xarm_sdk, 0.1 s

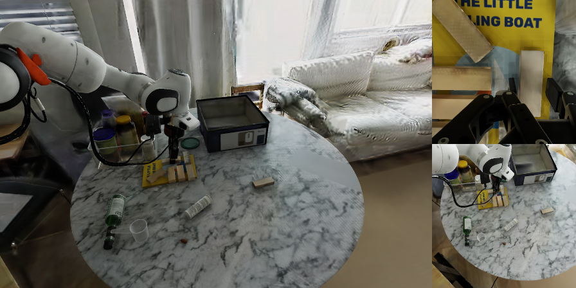R 702 21 26, -16 13 -98, 64 77 0, 40. Camera 230 -571 602, 65 51 -57, 60 -80 -2
arm.set_servo_cartesian([702.5, 20.8, 26.4, -179.8, -11.9, 140.0])
arm.set_gripper_position(379)

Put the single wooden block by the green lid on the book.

arm.set_servo_cartesian([703.9, 3.0, 75.6, -179.9, -10.4, 140.4])
